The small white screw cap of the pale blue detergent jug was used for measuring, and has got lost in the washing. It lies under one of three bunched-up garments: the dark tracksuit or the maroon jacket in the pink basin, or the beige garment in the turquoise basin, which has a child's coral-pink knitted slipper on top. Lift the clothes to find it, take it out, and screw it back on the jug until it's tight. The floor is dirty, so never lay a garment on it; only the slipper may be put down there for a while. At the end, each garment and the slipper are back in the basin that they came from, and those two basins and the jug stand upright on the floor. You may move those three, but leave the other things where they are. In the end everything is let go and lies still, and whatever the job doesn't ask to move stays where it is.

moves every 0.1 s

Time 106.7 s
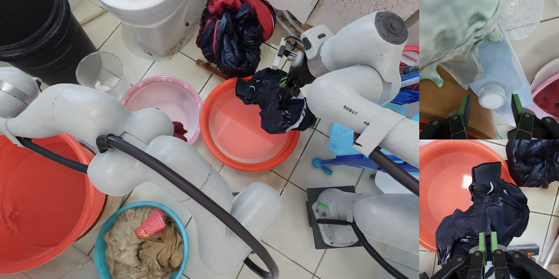C577 R562663332480596519530488595010e620565216 L364707305520596481571500571062e457621269

hold
hold
hold
hold
hold
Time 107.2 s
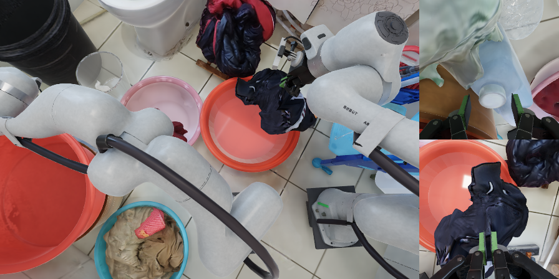C577 R562663332480596519530488595010e620565216 L363707305520596481571500571062e457621269

hold
hold
hold
hold
hold
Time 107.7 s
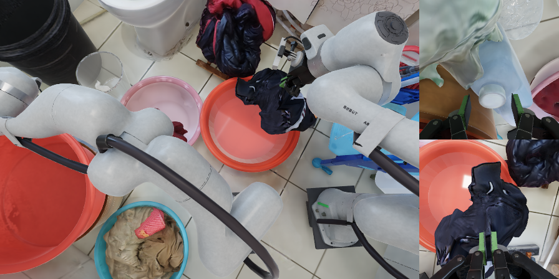C577 R562663332480596519530488595010e620565216 L364707305520596481571500571062e457621269

hold
hold
hold
hold
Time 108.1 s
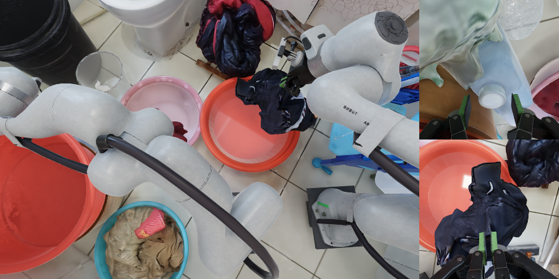C577 R562663332480596519530488595010e620565216 L364707305520596481571500571062e457621269

hold
hold
hold
hold
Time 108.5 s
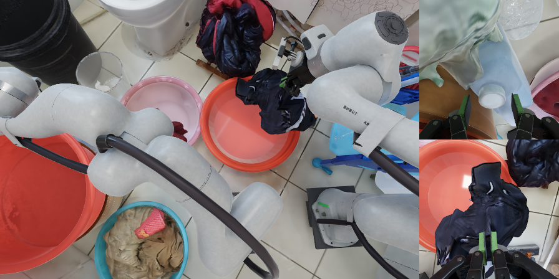C577 R562663332480596519530488595010e620565216 L364707305520596481571500571062e457620269

hold
hold
hold
hold
hold
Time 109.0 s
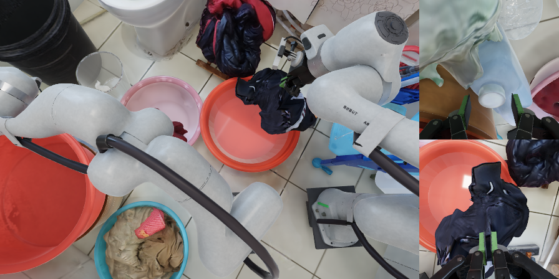C577 R562663332480596519530488595010e620565216 L364707305520596481571500571062e457620269

hold
hold
hold
hold
hold
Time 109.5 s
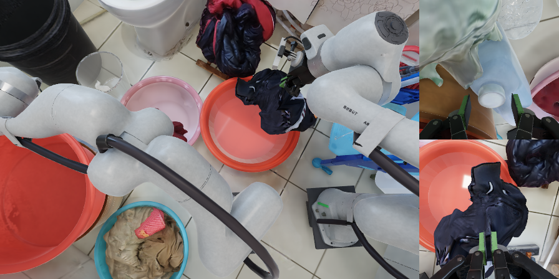C577 R562663332480596519530488595010e620565216 L364707305520596481571499571062e457620269

hold
hold
hold
hold
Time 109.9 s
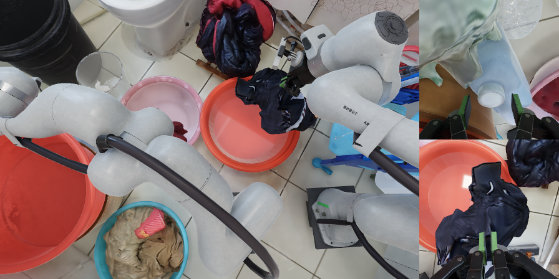C577 R562663332480596519530488595010e620565216 L364707305520596481571499571062e457620269

hold
hold
hold
hold
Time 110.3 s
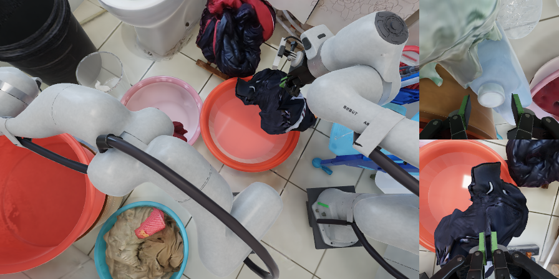C577 R562663332480596519530488595010e620565216 L364707305520596481571499571062e457620269

hold
hold
hold
hold
hold
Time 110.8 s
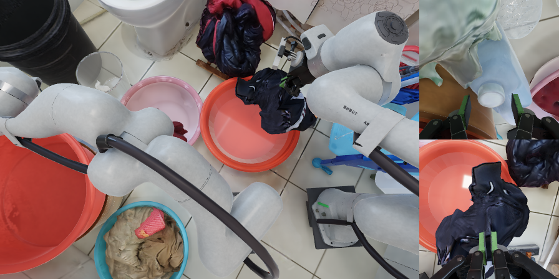C577 R562663332480596519530488595010e620565216 L364707305520596481571499571062e457620269

hold
hold
hold
hold
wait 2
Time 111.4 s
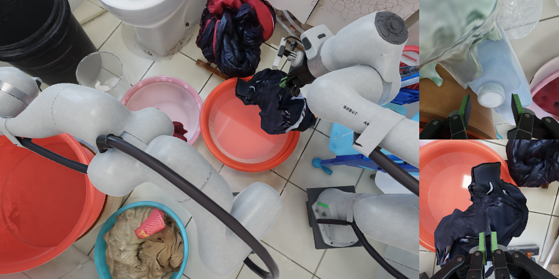C577 R562663332480596519530488595010e620565216 L364707305520596481571499571062e457620269

hold
hold
hold
hold
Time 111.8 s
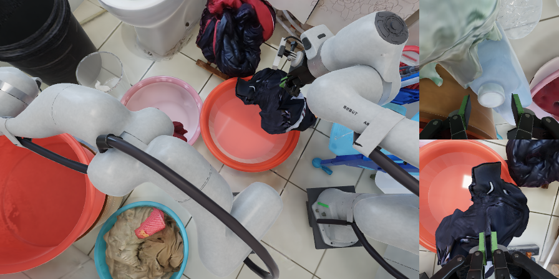C577 R562663332480596519530488595010e620565216 L364707305520596481571499571062e457620269

hold
hold
hold
L499501499500500500460
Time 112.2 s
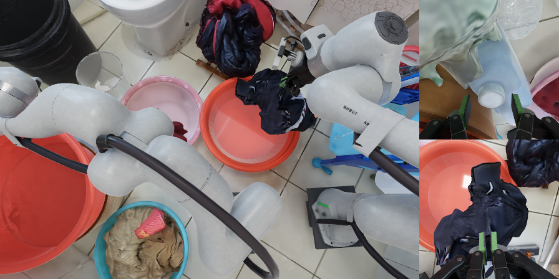C577 R562663332480596519530488595010e620565216 L364707305520596481571499571062e457620269

L500501499500500500460
L500501499500500500460
L500501499500500500460
L500501499499500500461
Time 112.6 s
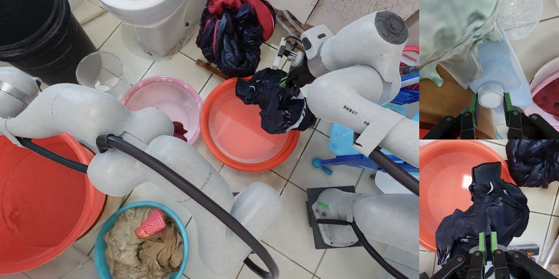C577 R562663332480596519530488595010e620565216 L364707305520596481571499571038e457620269

L500501499500500500461
L500501499500500500461
L500501499
hold
hold
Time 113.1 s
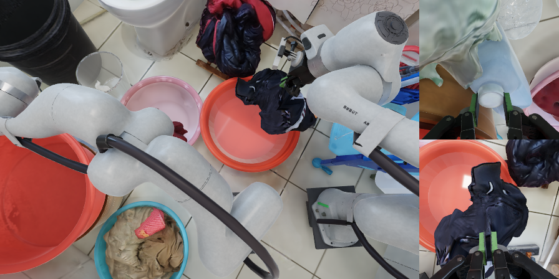C577 R562663332480596519530488595010e620565216 L364707305520596481571499571038e457620269

hold
L500502499499508500490
L500503500499516500490
L501503499499522501490
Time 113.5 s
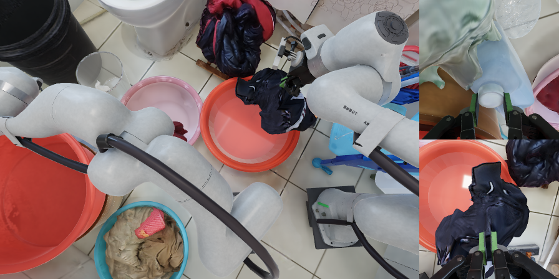C577 R562663332480596519530488595010e620565216 L363707305518596480577499564038e458619270

L501503500499524501490
L502503500499525501490
L502503500499526500490
L502503500499526500490
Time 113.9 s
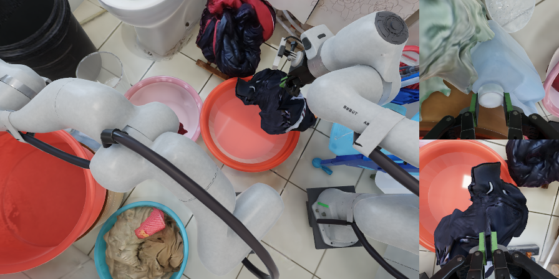C577 R562663332480596519530488595010e620565216 L363707305513596476589499545038e460616271

L502502501500526500490
L502502501500526500490
L502502501500526500490
L502502501500526500490
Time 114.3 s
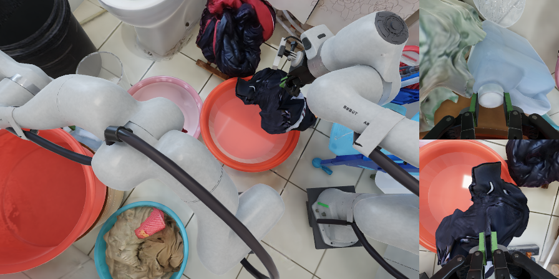C577 R562663332480596519530488595010e620565216 L363707304505596473599499516038e464611272

L502502501500526500490
L502502501500526500490
L502502501500526500490
L502502501500526500490
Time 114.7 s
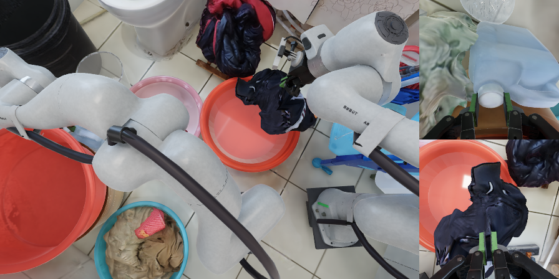C577 R562663332480596519530488595010e620565216 L363707304498596473599499489038e467606271

L502502501500525501490
L502502501500525501490
L502502501500526500490
L502502501500526500490
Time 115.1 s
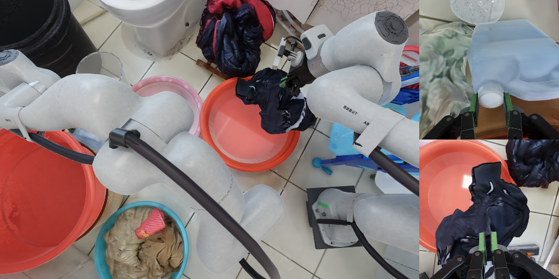C577 R562663332480596519530488595010e620565216 L363707304490596475593500464038e469601270

L502502501500526500490
L503502503500526500490
L504502504500526500490
L503501503500519500490
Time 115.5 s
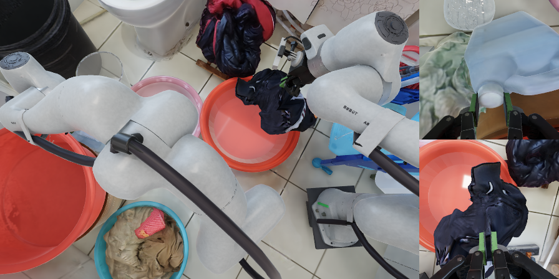C577 R562663332480596519530488595010e620565216 L363707305485596477582500443038e471597269

L502501502500511500490
L500501500500505499490
L499501498
L498501498500501499526
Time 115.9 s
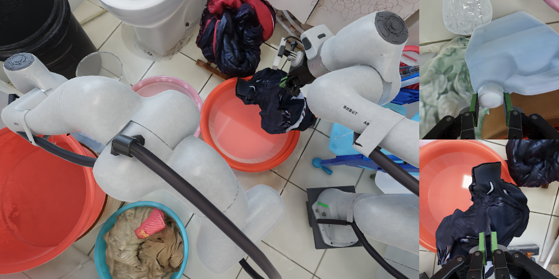C577 R562663332480596519530488595010e620565216 L364707306482596479577500436038e472596268

L498501498500501499526
L498501498500501500526
L498500498500500500522
L496496501500499501508
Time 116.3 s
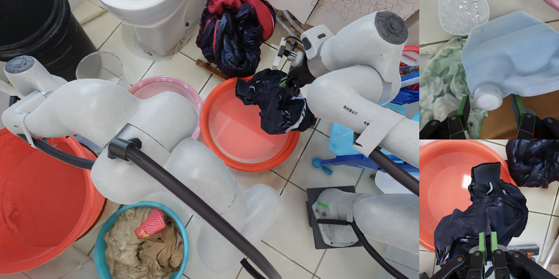C577 R562663332480596519530488595010e620565216 L365708305483596479576499435065e471596267

L497495503
L497495504
L497495504
L497495503
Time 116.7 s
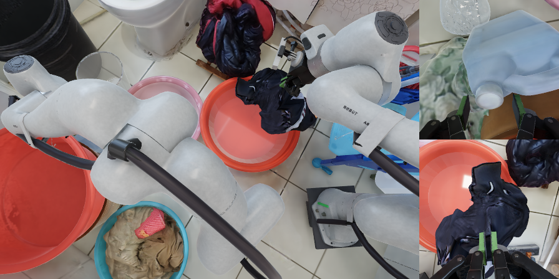C577 R562663332480596519530488595010e620565216 L364708305483596480576500435065e471596267

L498497502
hold
hold
hold
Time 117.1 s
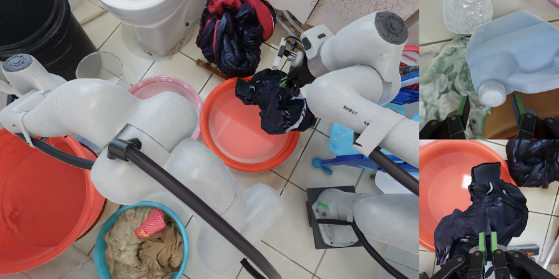C577 R562663332480596519530488595010e620565216 L364707306482596480576500435065e471596267

hold
L502501499
hold
hold
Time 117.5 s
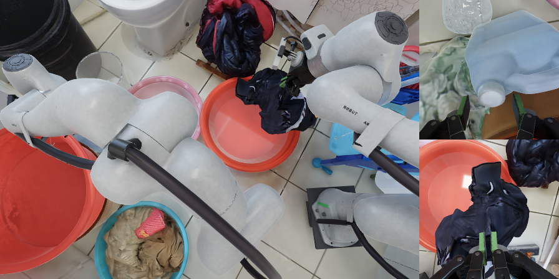C577 R562663332480596519530488595010e620565216 L364707306483596479577500436065e471596267

hold
hold
hold
hold
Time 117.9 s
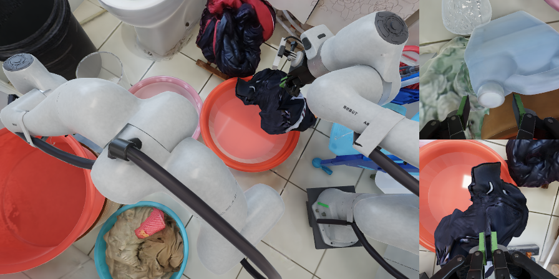C577 R562663332480596519530488595010e620565216 L364707306483596479577500436065e471596267

hold
hold
hold
hold
hold
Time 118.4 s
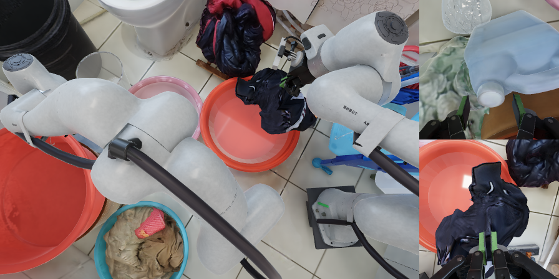C577 R562663332480596519530488595010e620565216 L364707306483596479577500436065e471596267

hold
hold
hold
hold
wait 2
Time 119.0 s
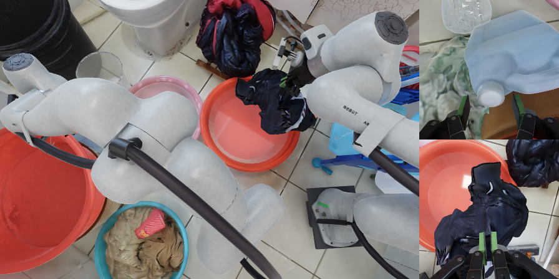C577 R562663332480596519530488595010e620565216 L364707306483596479577500436065e472596267

hold
hold
hold
hold
hold
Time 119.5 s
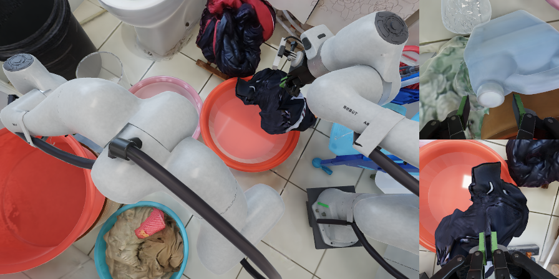C577 R562663332480596519530488595010e620565216 L364707306483596479577500436065e471596267

hold
hold
hold
hold
hold
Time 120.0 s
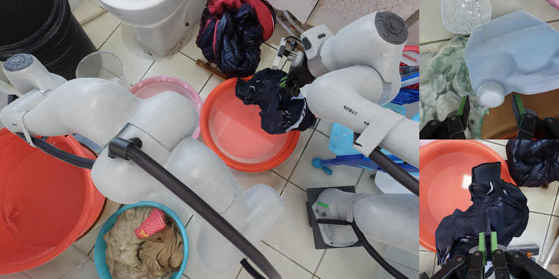C577 R562663332480596519530488595010e620565216 L364707306483596479577500436065e471596267

hold
hold
hold
hold
hold
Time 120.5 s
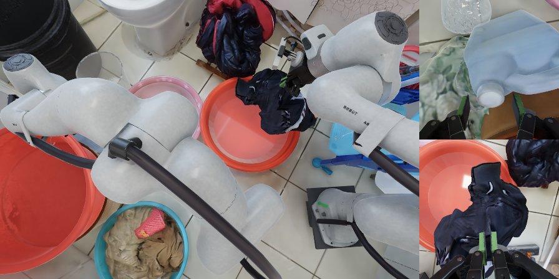C577 R562663332480596519530488595010e620565216 L364707306483596479577500436065e472596267

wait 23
L502486503
L505472506
L512460508501498499500
L521452508502496498500
L522457505502495497500
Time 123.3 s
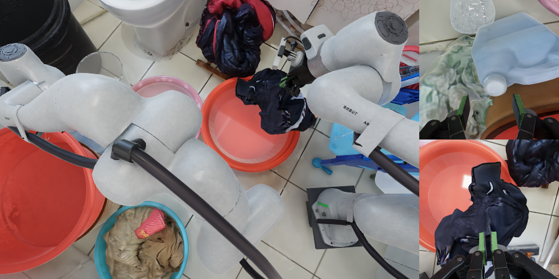C577 R562663332480596519530488595010e620565216 L365698309482596480577501436065e474593266

L529459503503491496500
L534463502505488495500
L539464503506486494500
L534474502505489495500
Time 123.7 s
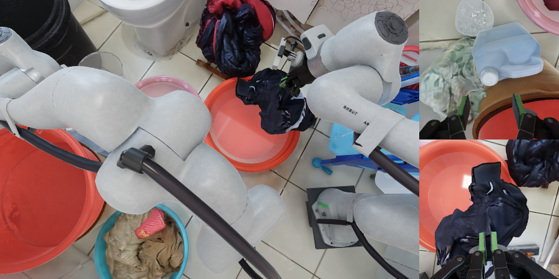C577 R562663332480596519530488595010e620565216 L369688311485597482582502443065e477588264

L537472502506489495500
L540471502507488494500
L544467503508486494500
L537473501506489495500
